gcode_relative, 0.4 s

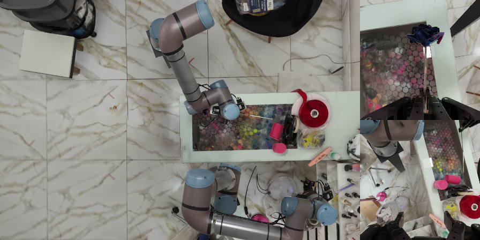R 356 -486 358, 4 10 -99, 54 83 11, 78. L 175 -32 78, 0 0 -100, 48 88 0, 5. Camera 0 10 1981, -4 0 -100, 94 -35 -4

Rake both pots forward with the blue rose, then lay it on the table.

T1 G91 G1 X-2.3 Y5.1 Z-8.8 A1.6 B3.7 C-3.9 S72.6
T2 G91 G1 X0.7 Y-0.8 Z23.8 A0.0 B0.0 C0.0 S0.0
